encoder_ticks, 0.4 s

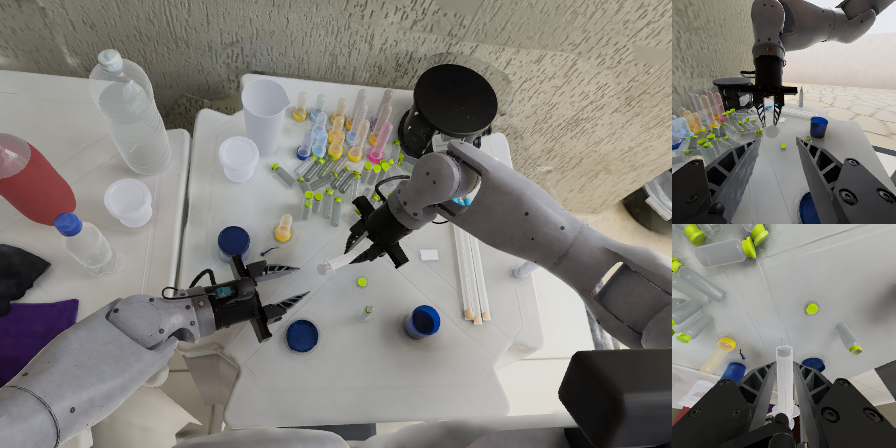R joints -46 -66 22 -76 173 -9 -71, 355 30 96, -22 45 -87, -87 -50 -4, 17. L joints 88 -24 -35 -91 -44 -36 -33, 288 133 144, 36 -91 -22, -93 -37 1, 42. Camera 58 197 880, 41 -16 -90, -5 -99 15
1526,1292,2297,1185,4012,1950,1241,17,3051,1778,1645,1016,1549,1642,1677,42

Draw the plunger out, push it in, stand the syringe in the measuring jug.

1410,1326,2435,1112,3989,1894,1218,0,3035,1760,1641,1012,1554,1662,1679,42
